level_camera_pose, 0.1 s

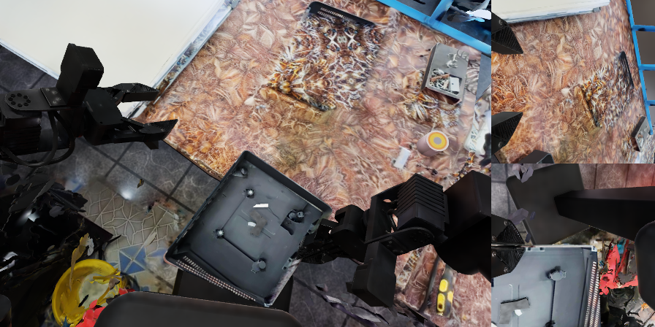R 117 631 -8, -51 83 -24, -76 -31 57, 3. L -162 556 269, 62 67 41, 55 0 -83, 71. Camera 684, 0 96 27, 100 0 0
R529658248449583476424469557003 L460639317562567541555500417071

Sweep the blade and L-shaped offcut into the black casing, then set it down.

R535657262447582479428468561000
